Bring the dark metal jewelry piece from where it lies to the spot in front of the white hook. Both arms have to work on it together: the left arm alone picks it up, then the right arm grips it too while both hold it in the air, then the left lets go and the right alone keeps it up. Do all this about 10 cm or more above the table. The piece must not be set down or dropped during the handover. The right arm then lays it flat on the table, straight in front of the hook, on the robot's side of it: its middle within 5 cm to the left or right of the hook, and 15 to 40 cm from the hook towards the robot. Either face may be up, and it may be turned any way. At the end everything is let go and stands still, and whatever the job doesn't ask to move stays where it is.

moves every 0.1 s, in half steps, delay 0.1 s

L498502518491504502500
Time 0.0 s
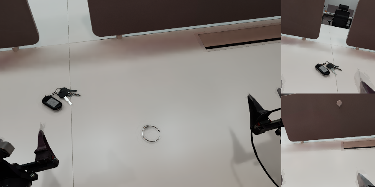C549 R574626358468497595594513532088 L435629332485499599597480515089

L496504538481510504500
L494498556478516510500
L495488564477518514500
L494496568474520515500
L492504568472520515500
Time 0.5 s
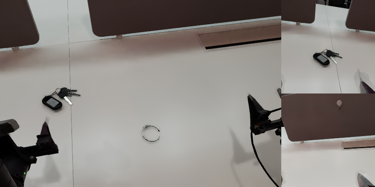C549 R574626358468497595594513532088 L434634342494521598599486509089

L490514567470520514500
L490520565468520514500
L491524563469520512500
L492530560467520511500
L492532558467520513500
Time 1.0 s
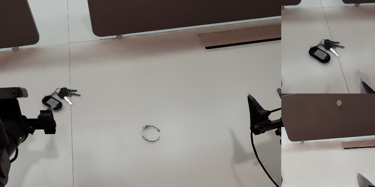C549 R574626358468497595594513532088 L432640358506546588600494496089

L492534558465520513500
L494536556465520511500
L495540554465520511500
L493544552465520513500
L491544551463520513500
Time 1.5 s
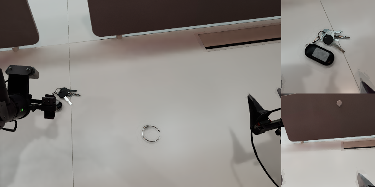C549 R574626358468497595594513532088 L430649372514569571598499482089

L494526527476512509500
L496526520478512508500
L495524525478512508500
L494528529478512508500
L497518514487508505500
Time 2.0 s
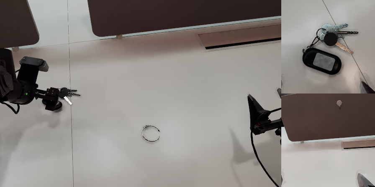C549 R574626358468497595594513532088 L429656381516583553596500471089

L498514508489506506500
L498512510489506506500
L499514512489506504500
L498514508489506504500
L498510508491506504500
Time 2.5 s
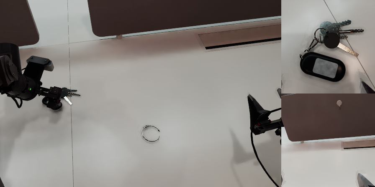C549 R574626358468497595594513532088 L429661384516588544594499467089

L498510508491506504500
L498510508491504504500
L499508504491504502500
L498502502495502503500
hold
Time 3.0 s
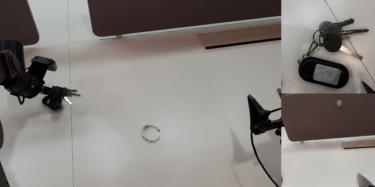C549 R574626358468497595594513532088 L429664386516591538593498464089

hold
hold
hold
hold
hold
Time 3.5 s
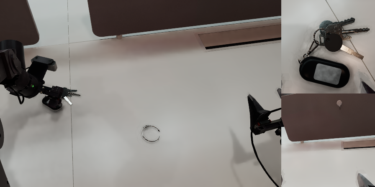C549 R574626358468497595594513532088 L429663386516591538593499464089

hold
L503508496
L504518493
L505526497
L503520507
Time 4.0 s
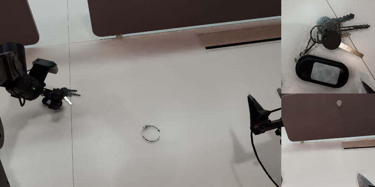C549 R574626358468497595594513532088 L429666385516592537593499463089

L502518511
L503518507
L501518506
L503518507
L503518507
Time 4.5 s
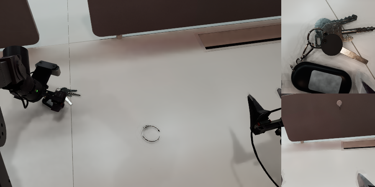C549 R574626358468497595594513532088 L430669387515591538593500463089

L501512504
L500506502
hold
hold
hold
hold
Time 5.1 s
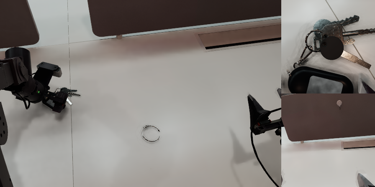C549 R574626358468497595594513532088 L430671387515591538593500463089

hold
hold
hold
hold
L500502500500500500460
L500502500500500500460
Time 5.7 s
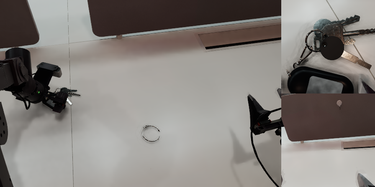C549 R574626358468497595594513532088 L430671387515591538593500463083

L500500500500500500460
L500500498500500500460
L500500498500500500460
L500500500500500500460
R487498514500496500460 L506476499497498493490
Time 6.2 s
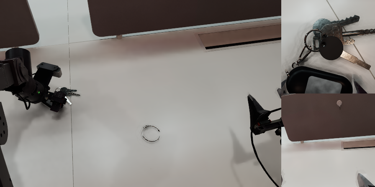C549 R574626358468497595594513532088 L430671387515591538593500463072

R476496528500494500460 L513454497494496489490
R465488531504490503471 L529432498490494480490
R461480531509488504490 L541422498489492473490
R466478526509490504500 L544428497489492473490
R463476523509486506500 L553438493488492471490
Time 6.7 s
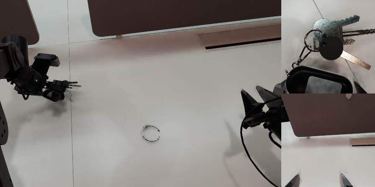C549 R567628364461501592591514539047 L434661387523592533594487468072

R457478522509482506500 L561442492486492470490
R457482518507482506500 L560450494487492473490
R450482516509478506500 L561458492484490468490
R441486520507476508500 L561462492483488464490
R433488519507472508500 L565462491480486459490
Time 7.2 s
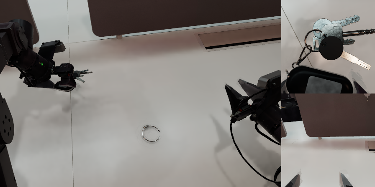C549 R557629369448500586585515551046 L446650386539588526591466478072

R431486516509472508500 L567462492480486459490
R432488514507470508500 L571462492480488457490
R432488514507470508500 L571462494480488457490
R430490512505472507500 L569462494480486457490
R430492510505472507500 L569462494480486459490
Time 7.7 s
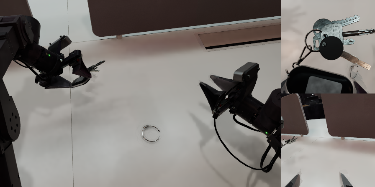C549 R541630374430498572570518569046 L460643385561577518579439495072

R430492512503472507500 L571460494482486457490
R430492512503470507500 L571460494482488457490
R430490510503470507500 L568456496482486457490
R433490508501472506500 L566448497485486456490
R432484510501472506500 L566444497485486456490
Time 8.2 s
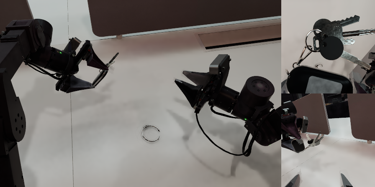C549 R524630377416494554552520583046 L474638384578560515558420515072

R432482510501472504500 L564444497485488456490
R439480510499472504500 L562442499484488458490
R447482507498476502500 L553446499487490463490
R460484506498480502500 L541452500492492470490
R464482505498478502500 L539450498491492467490
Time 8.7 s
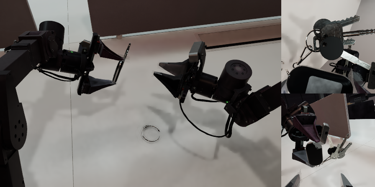C549 R509625380407491535532520592046 L488631383590539519531411534072

R464478507497474504500 L543446499488490461490
R470476506497476504500 L541446498489492463490
R477480503498480502500 L535448499492494468490
R489488502498488500500 L518460500498498479490
R496496501 L508470500502502488490
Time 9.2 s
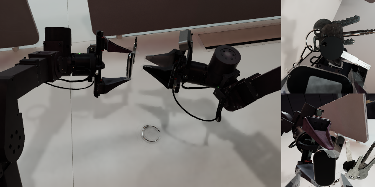C549 R503621381403489519517521596046 L495626383595522524510411544072

L503478496505504495490
L501482494505504497490
L501482494505504497490
L501482494505504497490
L501484496
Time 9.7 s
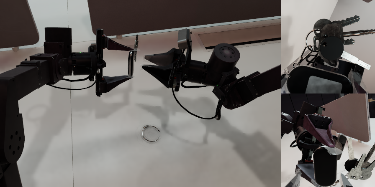C549 R502621381402490518515522596046 L495624383595520523508411545072

L500490498
L500494500
L500496500
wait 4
R485500503502502500500
R472500506504502501500
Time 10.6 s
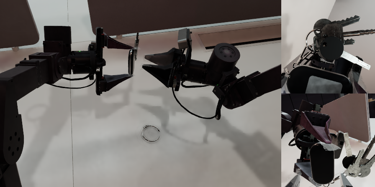C549 R502621381402489518515522596046 L496623383596519523507410543072

R474502507
R478502506
R480500506
R479500504
R483500505
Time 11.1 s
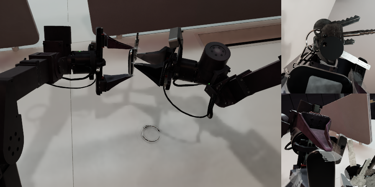C549 R497620382402489518515521597046 L496623383596519523507410543072

R485500505
R485500505
R483500505
R487500503
R494502501
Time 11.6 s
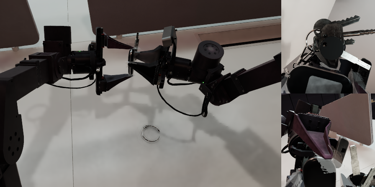C549 R493620383402489518516521597046 L496623383596519523507410543072

hold
R500502502502500500460
R500502502502500500460
R500500500502500500466
R500500500502502500466
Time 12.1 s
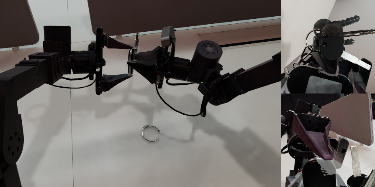C549 R493620383402489518515521597035 L495623383596519523508410543072

R500500500502502500466
hold
hold
hold
hold
L500500500498500500517
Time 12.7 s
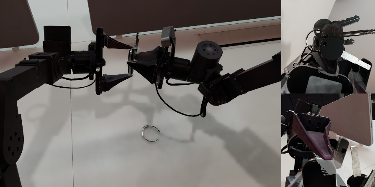C549 R493620383402489518516520597035 L495623383596519523508410542072

L500500500498500500517
L498500500498500500515
L498504502
R515500495498498498490 L480502498
R534504495497498493490 L465500493
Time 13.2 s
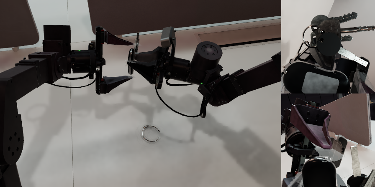C549 R493621383403489520517520596035 L495622383596518522507410543087

R555508499494500482490 L455496491
R567510504491504474490 L457494489
R570518507489504467490 L464494488
R570528507485504462490 L468496487
R568534508484504460490 L471498490
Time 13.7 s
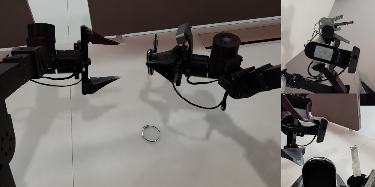C549 R507623385403507524525522594035 L486620381596518523507410544087

R567530510484504458490 L473498490
R567530510484504458490 L475498491
R569532510484504460490 L479500492
R569534512484504460490 L483502492
R569534512484504460490 L485504493
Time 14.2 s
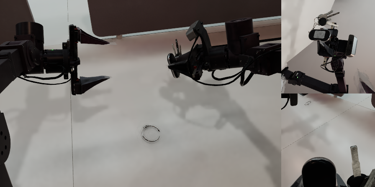C549 R522631389412541526538523590035 L480618379596519523507410543087

R567536514484504460490 L489506496
R567540512482504459490 L491506496
R565540512482504459490 L494506499
R565538514482504461490 L496506499
R565540514482504461490 L498508500
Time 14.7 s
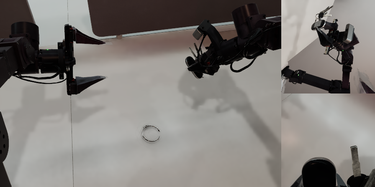C549 R538638394432569525549518585035 L478618379596519523507410542087

R565540514482504461490 L498508498
R563542511482506461490 L498508500
R561542511482506461490 L498508500
R559546512482506461490 L500506500
R557548512482506461490
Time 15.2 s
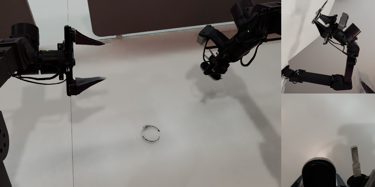C549 R552649400459589518558510581035 L478619379596519522507410543087

R555552512482508461490
R549550508481508463490
R533532501486506477490
R521530496491504484490
R513532497492504490490
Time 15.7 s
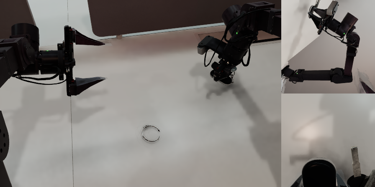C549 R563660404485598510563502578035 L478619379596518522507410543087

R511536498494504491490
R509528498493504492490
R503520496
R501518496
R499516496
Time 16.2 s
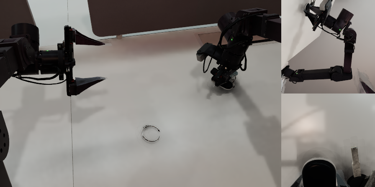C549 R565667404492599508564499577035 L478619379596518522507410543087

R499518494
R500518492
R500518492
R499512494
R499506494
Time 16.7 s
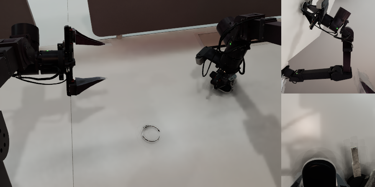C549 R565670404492599508564499577035 L478619379596518522507410543087

R499502494
R500502492
R500500492
R500500492
R499500494
R499500494
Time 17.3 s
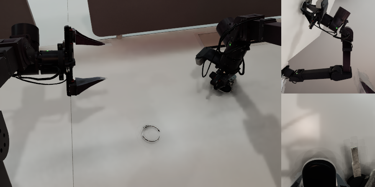C549 R565670404492599508564499577035 L478619379596518522507410543087

R499500494
hold
hold
R498500498500500502514
R498500498500500502511
R498498498500500502510
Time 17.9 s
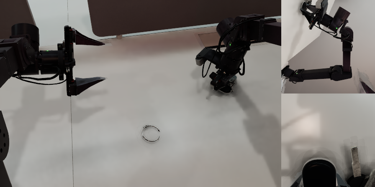C549 R565671403491599506564501576040 L478619379596518522507410543087

R501494506
R503478505
R505462503
R508442500
R511430498
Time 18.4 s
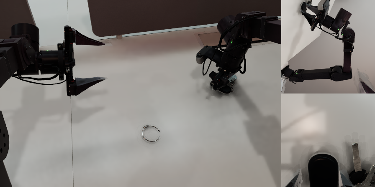C549 R565667403491599506564502576045 L478619379596518522507410543087

R509432496
R509442494
R506468493
R505486497
R502496500
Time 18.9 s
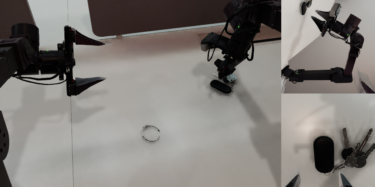C549 R566655402491599506565501576045 L478619379596518522507410543087

R502498502
R504498503
R504498503
R502498502
hold
hold
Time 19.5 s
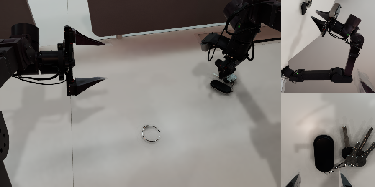C549 R566655402491599506565501576045 L478619379596518522507410543087

hold
hold
hold
hold
hold
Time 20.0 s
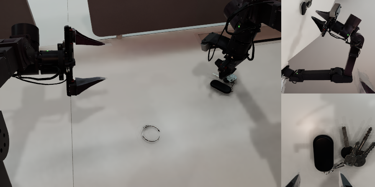C549 R566655402491599506565501576045 L478619379596518522507410543087

hold
hold
hold
hold
hold
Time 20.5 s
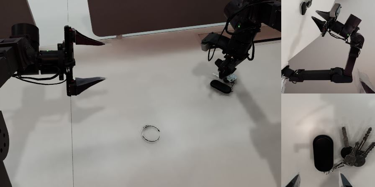C549 R566655402491599506565501576045 L478619379596518522507410543087

hold
hold
hold
hold
hold
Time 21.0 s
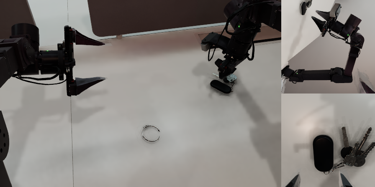C549 R566655402491599506565501576045 L478619379596518522507410543087

done
